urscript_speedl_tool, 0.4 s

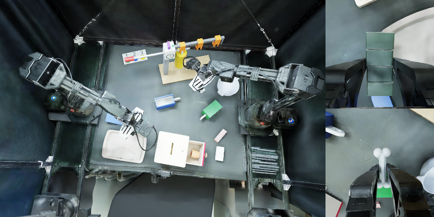R 191 936 377, -6 100 3, 78 3 63, 11. L -126 967 169, 21 97 -14, -52 -1 -85, 35. Camera 1054, 0 96 27, 100 0 0

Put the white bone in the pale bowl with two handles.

speedl(in_tool([-0.044, 0.104, -0.004, -0.03, -0.07, 0.28]), a=5) # right
rq_move(255) # right
speedl(in_tool([0.023, -0.089, -0.008, 0.10, -0.01, -0.32]), a=5) # left
rq_move(255) # left
